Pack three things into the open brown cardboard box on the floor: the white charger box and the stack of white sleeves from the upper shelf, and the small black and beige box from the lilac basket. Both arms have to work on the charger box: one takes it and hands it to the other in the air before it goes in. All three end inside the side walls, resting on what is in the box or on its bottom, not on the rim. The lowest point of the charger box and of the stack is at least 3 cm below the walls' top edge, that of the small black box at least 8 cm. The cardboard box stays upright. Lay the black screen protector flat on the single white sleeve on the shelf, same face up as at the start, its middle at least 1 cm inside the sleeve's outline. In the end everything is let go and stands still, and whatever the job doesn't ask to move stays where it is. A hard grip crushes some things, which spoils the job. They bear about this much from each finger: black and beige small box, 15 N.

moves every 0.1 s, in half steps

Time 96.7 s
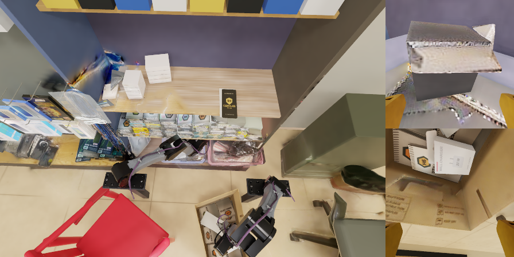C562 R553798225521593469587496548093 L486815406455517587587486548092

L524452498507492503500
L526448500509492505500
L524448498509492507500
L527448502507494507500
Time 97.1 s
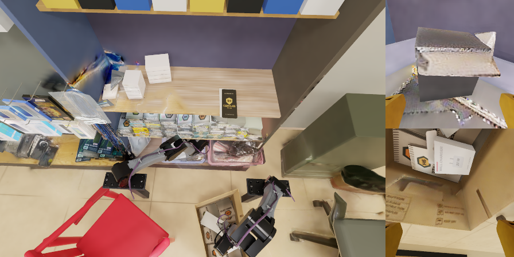C562 R553798225521593469587496548093 L486813405451514586585484551092

L522450501506494509500
L518452499504494512500
L516452501504494514500
L517452503504494515500
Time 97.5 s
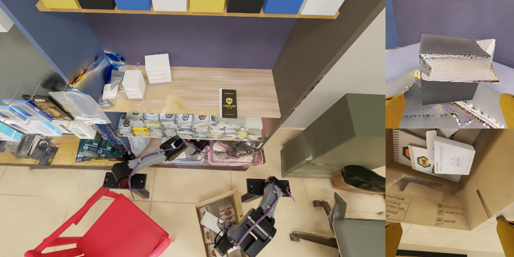C562 R553798225521593469587496548093 L485811405448511585584485553092

L515454508502496516500
L514456510501496518500
L511464508499496516500
L513466506498498512500
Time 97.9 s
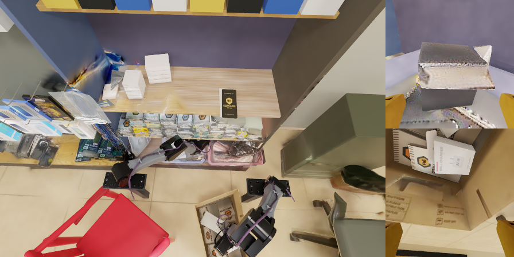C562 R553798225521593469587496548093 L486809405447508584584488554092

L513472504500498510500
L513474504500500510500
L513474504499500508500
L512476502497500509500
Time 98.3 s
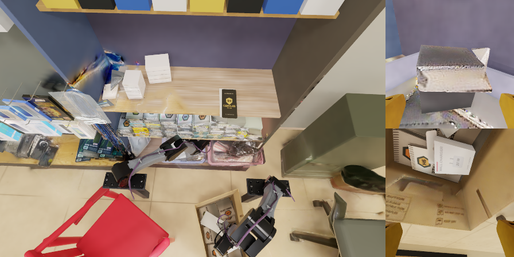C562 R553798225521593469587496548093 L486808405447507584584490554092

L509480503497500507500
L511478506
L513478506
L511482506
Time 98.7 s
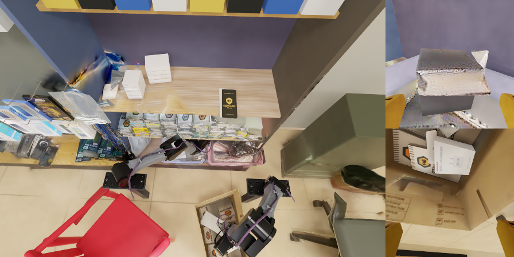C562 R553798225521593469587496548093 L487806406446506584584490554092

L506490501
L500502498
L495508495
L495508495
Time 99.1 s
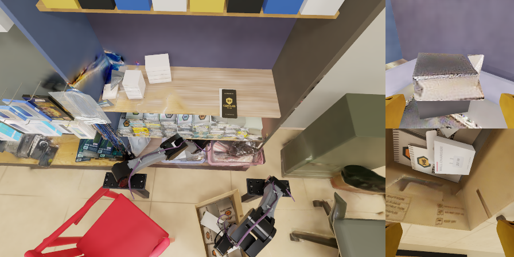C562 R553798225521593469587496548093 L487804406446506584584492554093

L497508496
hold
hold
hold
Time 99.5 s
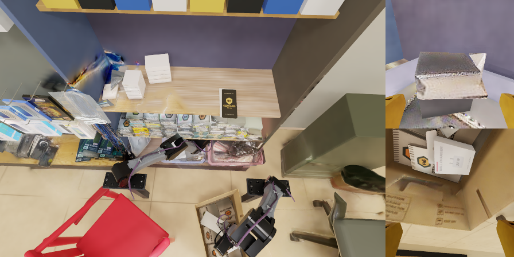C562 R553798225521593469587496548093 L487805406446506584584493554093

L501504504502500500500
L497504509500500502500
L494508511
L488512512497500505500
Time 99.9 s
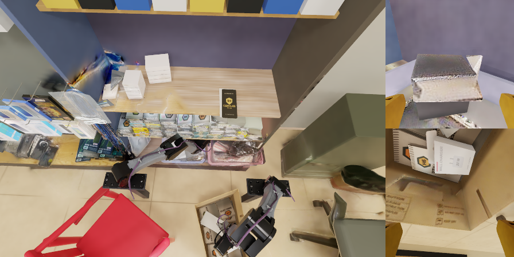C562 R553798225521593469587496548093 L488803407446506584584493554093

L484516513
L479522509495500505500
L476528512497500505500
L470532513
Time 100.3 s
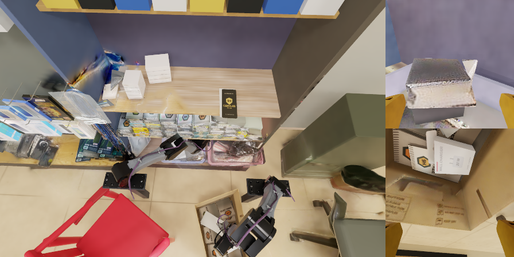C562 R553798225521593469587496548093 L489802408446505584584493554093

L470532513
L470530513494500503500
L476524516
L478524516
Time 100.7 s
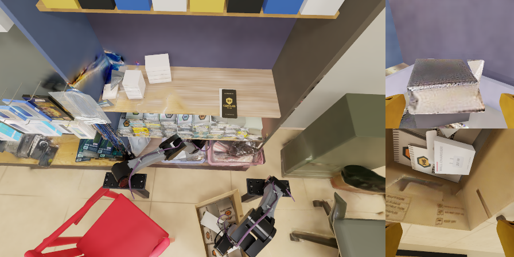C562 R553798225521593469587496548093 L486803410445504583583495555093

L482524513
L483526511496504501500
L485528506496506501500
L486530504496506501500
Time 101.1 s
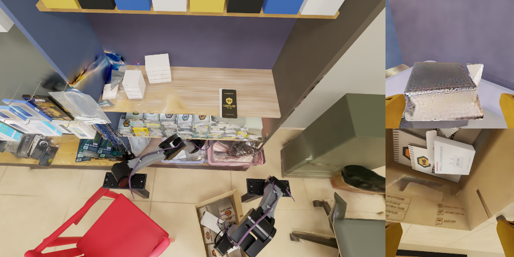C562 R553798225521593469587496548093 L486802411444504583583494556093

L484532502496506501500
L484534502496506501500
L484528502496504501500
L492516503
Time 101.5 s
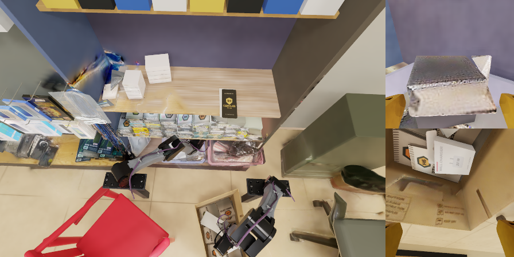C562 R553798225521593469587496548093 L484806411446505584584496555093

L501502506
L507496503
L504496501
hold
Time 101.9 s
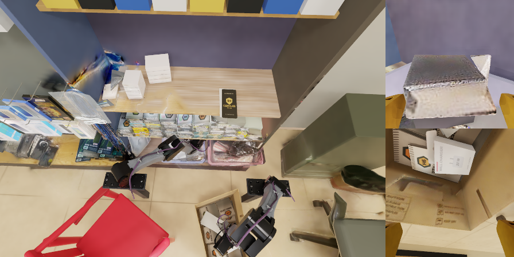C562 R553798225521593469587496548093 L484806411446506584584496554093

hold
L498498502
L496498503
L496498503
L496500503
L496502503498500500491
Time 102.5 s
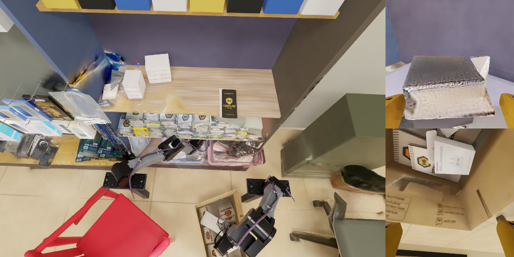C562 R553798225521593469587496548093 L484806411447506584584495554091

L496502503498500500491
L496502501498500502494
L496502501
hold
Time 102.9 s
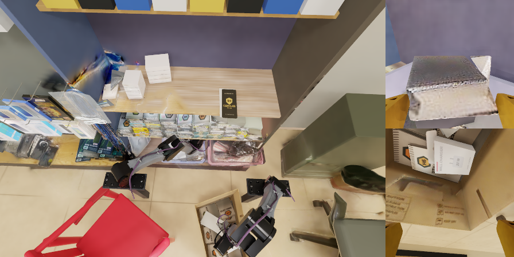C562 R553798225521593469587496548093 L484806412446506584584495554084

hold
hold
hold
hold
hold
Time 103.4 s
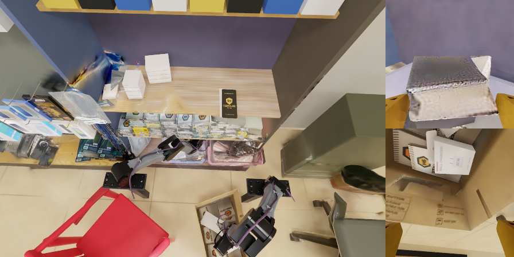C562 R553798225521593469587496548093 L484806412447506584584495554084

hold
hold
hold
hold
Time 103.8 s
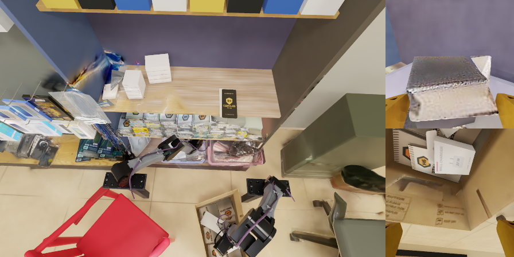C562 R553798225521593469587496548093 L484806412447506584584495554084

L498502500497500505506
L498504500495500509506
L498504500495500507496
L498504500497500505493
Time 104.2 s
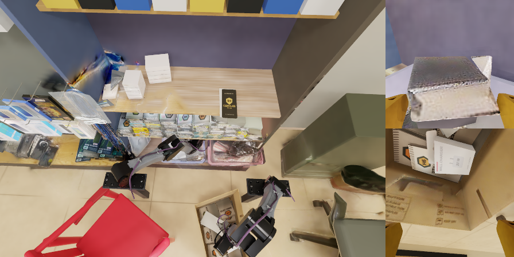C562 R553798225521593469587496548093 L484805412446506584584498554085

L498504498496500503495
L498506498
L500504500
L500504500
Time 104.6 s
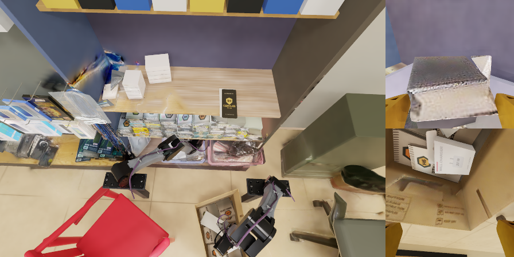C562 R553798225521593469587496548093 L483806412447506584584496554083

L500502500497500505500
L500502500497500505500
L500502500497500507500
L500502500497500507500
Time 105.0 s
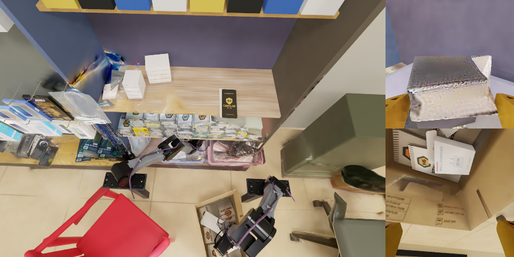C562 R553798225521593469587496548093 L484805412447506584584497554083

L500502500497500505500
L498504498
L498504498
L498504498
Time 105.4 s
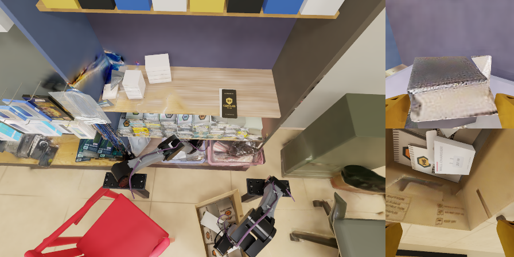C562 R553798225521593469587496548093 L484805412447506584584499554083

L498504498500500500511
L498504498500500500511
L498504498500500500507
L498504498
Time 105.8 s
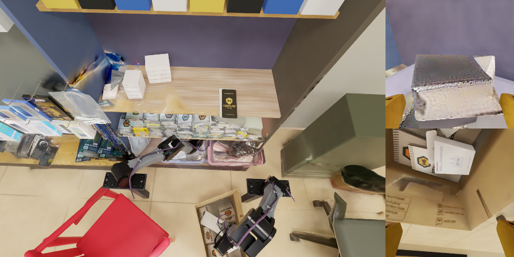C562 R553798225521593469587496548093 L484805412446506584584499554092

hold
hold
L498506500501500496500
L500508502503498491500
L498510502503498493500
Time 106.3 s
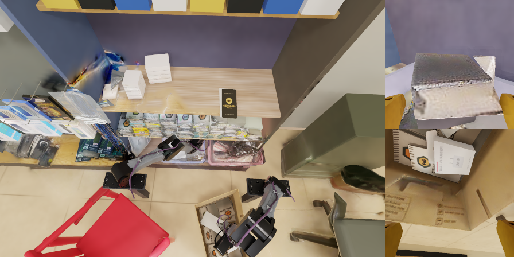C562 R553798225521593469587496548093 L484806412446506584584497554092

L496512501
L494510499
L493510497
L493508497
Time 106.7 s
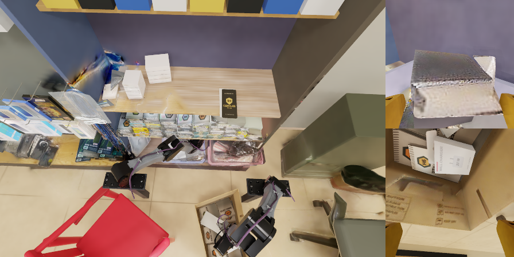C562 R553798225521593469587496548093 L484806413446506584584494554092

L493508497
L491508497
L493508497
L493508497
L493508497
L493508497
L496502499
L498496500
L498492498
L498488498
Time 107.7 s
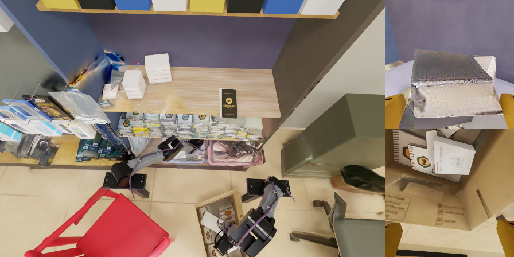C562 R553798225521593469587496548093 L484806412446506584584493554093

L498488500
L500488502
L500488502
L500488502
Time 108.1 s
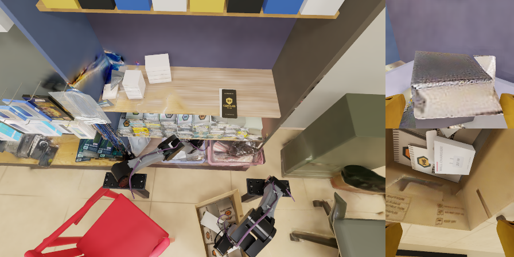C562 R553798225521593469587496548093 L484806412446506584584494554093

L500488502
L502488502
L503488504
L503488504
L503488504501500504500
L502488502
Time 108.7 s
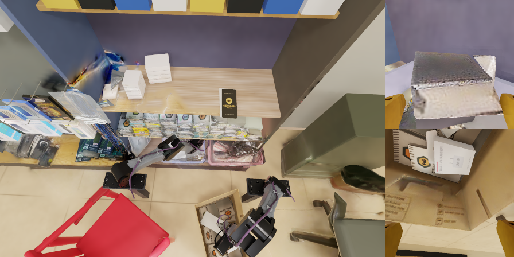C562 R553798225521593469587496548093 L484806412446506584584495554093

L502486502
L502488500
L500490500
L502490500
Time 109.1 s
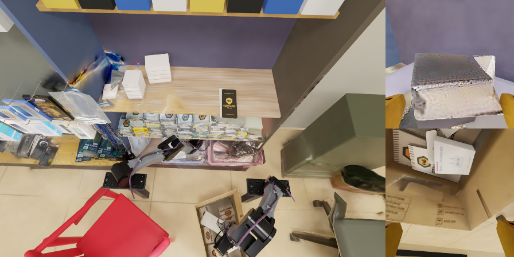C562 R553798225521593469587496548093 L484806412446506584584497554093

L502490500
L502490500
L502490500
L504488501
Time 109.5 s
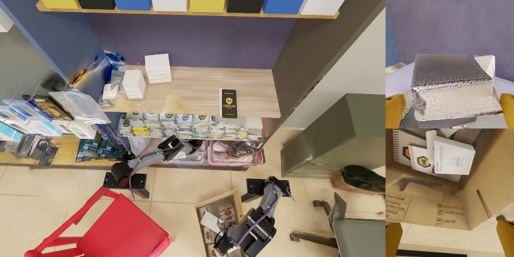C562 R553798225521593469587496548093 L483806412446505584584496554093

L507488503
L507488503
L507488505
L507488505
L507488505
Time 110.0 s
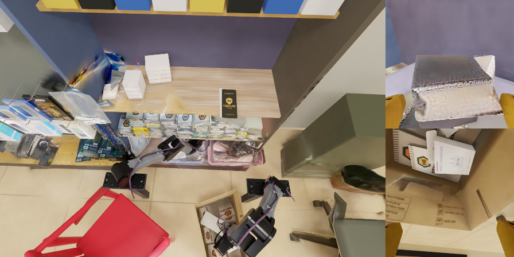C562 R553798225521593469587496548093 L483806412446505584584496554093

L507490505
L507490505
L507490505
L507490505
L507492505
L507492503
L507492503
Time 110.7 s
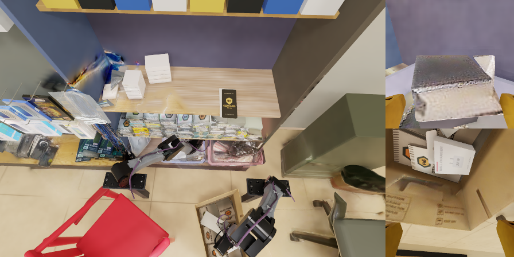C562 R553798225521593469587496548093 L483806412446505584584497554093

L507492503
L505492503
L505492503
L505494503
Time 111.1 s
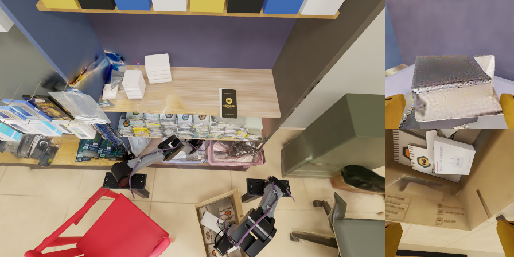C562 R553798225521593469587496548093 L483806412446505584584498554093

L504494501
L504496501
L504494501
L504494501
L504496501
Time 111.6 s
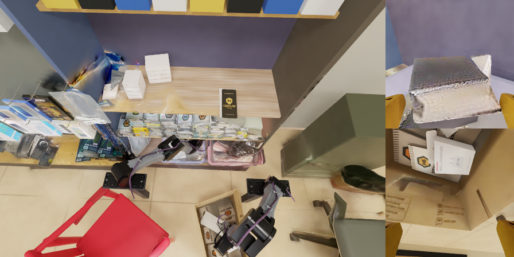C562 R553798225521593469587496548093 L483805412446505584584498554093

L504496501
L504496501
L505498503502502498500
L507500503500502498500
L507500503
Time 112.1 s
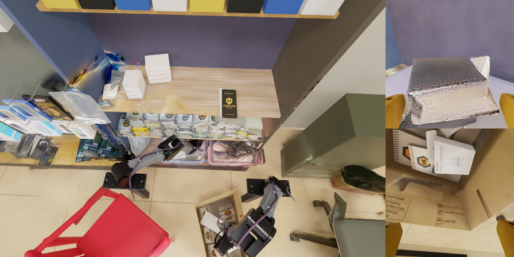C562 R553798225521593469587496548093 L483805412446505584584498554093

L504504501498504502500
L505506503496506503500
L503508506494508503500
L498518502493512505500
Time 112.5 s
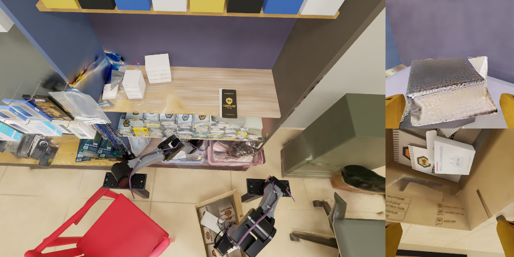C562 R553798225521593469587496548093 L484805413447506584585499553093

L496520503491512507500
L494518503493510507500
L492518499495508505500
L491518497495506505500
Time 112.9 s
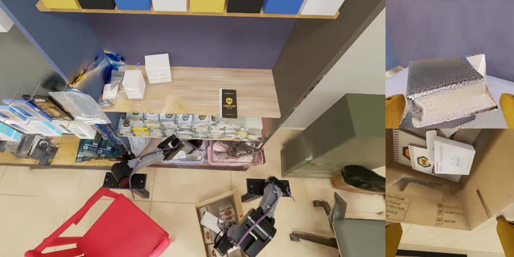C562 R553798225521593469587496548093 L485805414449506586586501551093

L491520495496506503500
L491520495496506503500
L491518495496506503500
L491518493
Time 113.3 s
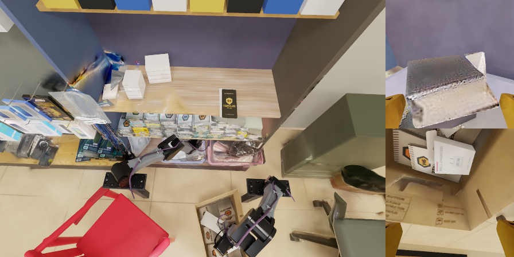C562 R553798225521593469587496548093 L485806413451507587587502549093

L493514495
L493512497
L493510497
L493510495
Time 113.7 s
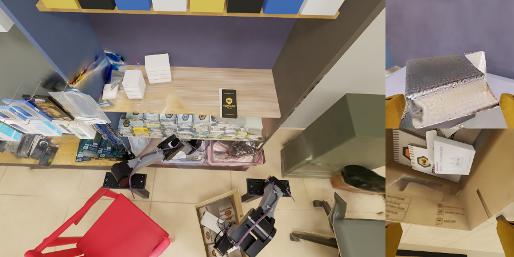C562 R553798225521593469587496548093 L485806414452507587587501548093

L493510495
L493510495
L493510497
L493510497
L493508497
L493508497
L493508497
L495508497
L495508497
L495508497
L495506497
L495506497
L495506497
L495506497
L497500496
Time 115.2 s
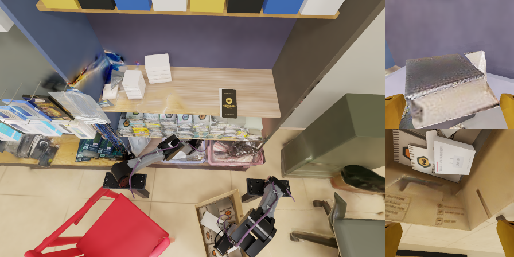C562 R553798225521593469587496548093 L485806413452507587588501548093

L499494496500500500500
L501490496
L508484497
L523464504506502497500
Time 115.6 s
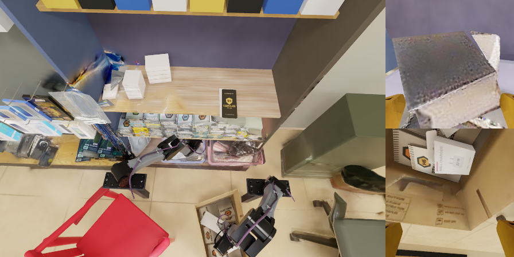C562 R553798225521593469587496548093 L481811410451509587587511548093

L538448508507502495500
L544442507508504497500
L548442509506504499500
L553434516506504499500
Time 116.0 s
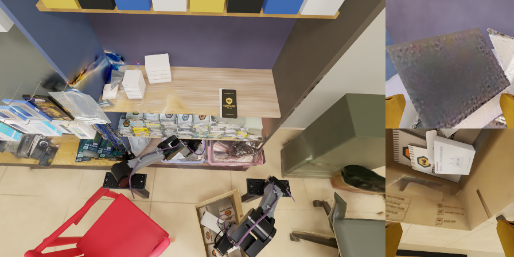C562 R553798225521593469587496548093 L479813409451509587586522546093

L556432520508504497500
L558434521506506497500
L558432521506508497500
L560432521506508499500
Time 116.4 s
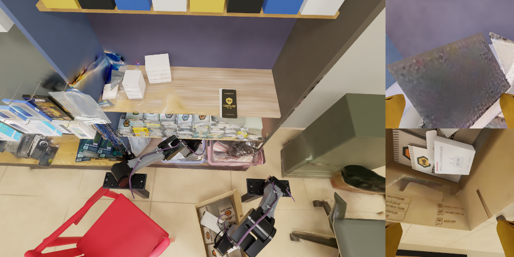C562 R553798225521593469587496548093 L479813409451510587584532544093

L563430525506510499500
L563428527508512497500
L563428528509514494500
L562428531511516492500
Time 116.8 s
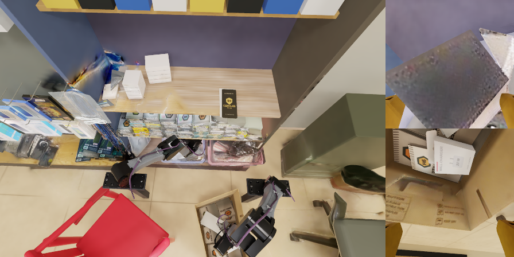C562 R553798225521593469587496548093 L480813409453510587580545539093

L558430531513516492500
L554434532513518492500
L550436533513518492500
L546440533513520492500
